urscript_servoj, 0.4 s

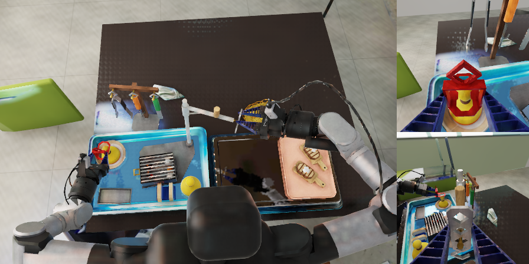R joints -62 -96 54 -105 8 -41 7, 432 -135 437, 34 91 -24, 94 -35 0, 32. L joints -27 91 -75 -99 -81 39 -79, 440 425 155, 93 -17 -34, -17 -98 0, 53. Camera 6 25 1356, 38 -2 -92, -7 -100 -1
servoj([-1.0816, -1.6732, 0.9358, -1.8369, 0.1401, -0.7213, 0.1258]) # right
rq_move(177) # right
servoj([-0.4664, 1.5952, -1.3128, -1.7219, -1.4068, 0.6729, -1.3721]) # left
rq_move(125) # left

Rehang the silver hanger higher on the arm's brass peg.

servoj([-1.0769, -1.6542, 0.9433, -1.8391, 0.1508, -0.7059, 0.1216]) # right
rq_move(255) # right
rq_move(227) # left
